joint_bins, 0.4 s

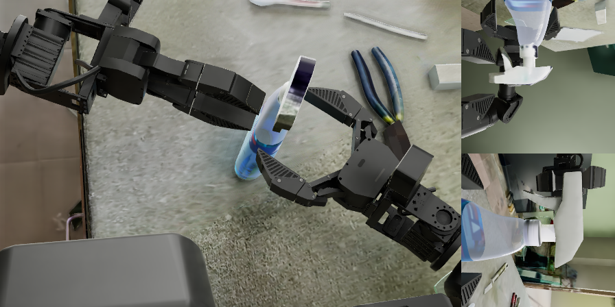R joints 15 -91 46 -109 -55 -54 7, 382 -255 129, 68 72 -14, 72 -69 0, 108. L joints -67 19 -74 -71 145 63 -8, 339 -197 255, -42 -91 -1, -3 1 100, 45. Camera -4 -4 1056, 34 -19 -92, -13 -98 15

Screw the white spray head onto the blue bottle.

135 112 137 127 125 106 125 255 124 134 129 129 133 135 128 109
